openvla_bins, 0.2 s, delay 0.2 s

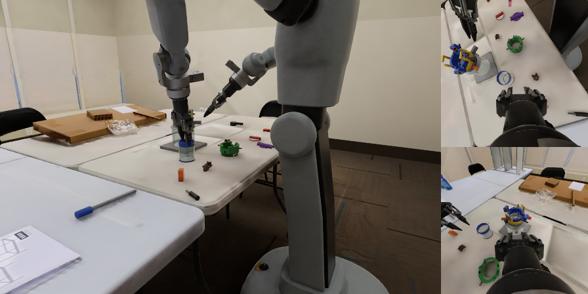R -65 -143 1239, -70 69 18, -3 -29 96, 31. L -123 -22 1010, 6 82 57, 57 45 -69, 41. Camera 371, 0 -96 -29

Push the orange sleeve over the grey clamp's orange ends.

128 128 128 128 128 128 79 125 142 101 109 153 144 105
